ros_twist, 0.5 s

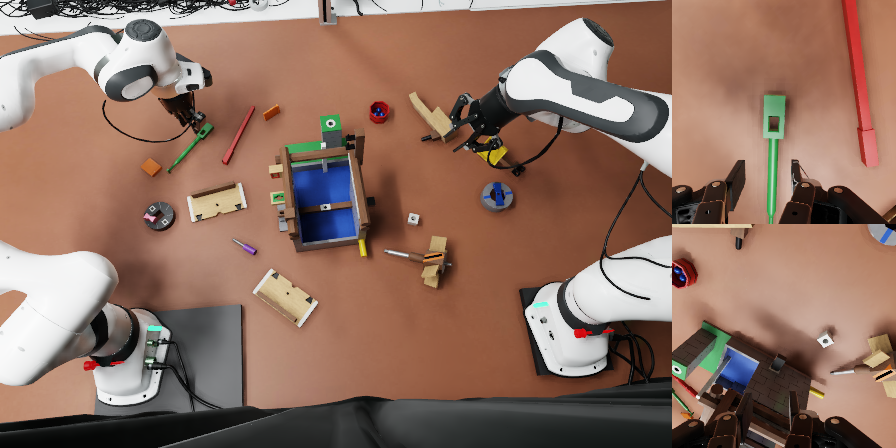R 351 -258 272, -4 50 -87, -83 -49 -25, 35. L 561 399 79, -2 3 -100, -58 -81 -2, 42. Camera -165 28 1171, 35 -1 -94, -6 -100 -1

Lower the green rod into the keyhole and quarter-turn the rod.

right_twist: {linear: {x: 0.000, y: 0.000, z: 0.000}, angular: {x: 0.00, y: 0.00, z: 0.00}}
right_gripper: {position: 0.034}
left_twist: {linear: {x: 0.008, y: 0.001, z: -0.030}, angular: {x: 0.00, y: 0.02, z: -0.04}}
left_gripper: {position: 0.042}
